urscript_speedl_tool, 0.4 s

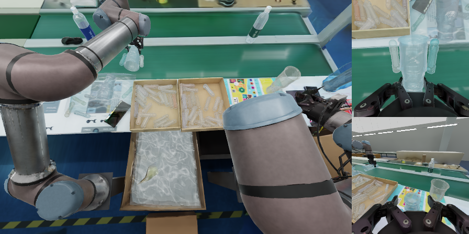R 517 550 312, -33 50 80, 93 0 38, 87. L -243 667 683, 0 100 -4, -100 0 3, 61. Camera 755, 2 93 36, 100 -2 0

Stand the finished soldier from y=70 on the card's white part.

speedl(in_tool([0.000, 0.000, 0.000, 0.00, 0.00, 0.00]), a=5) # right
rq_move(1) # right
speedl(in_tool([-0.002, 0.001, -0.015, 0.00, 0.00, 0.00]), a=5) # left
rq_move(195) # left
